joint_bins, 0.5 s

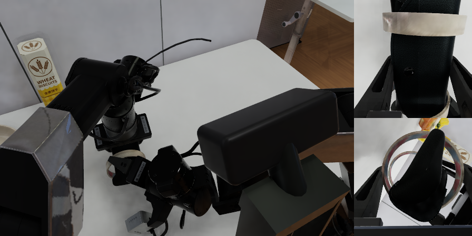R joints 64 118 -50 -43 -35 -103, 296 55 72, 84 42 -36, 8 55 83, 87. L joints -43 131 -128 69 12 -34, 349 42 77, 30 -4 -95, -15 -99 -1, 60. Camera -25 105 565, 60 -31 -74, -46 -89 0

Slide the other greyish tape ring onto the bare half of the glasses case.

134 116 140 131 123 132 255 128 128 128 128 128 128 147
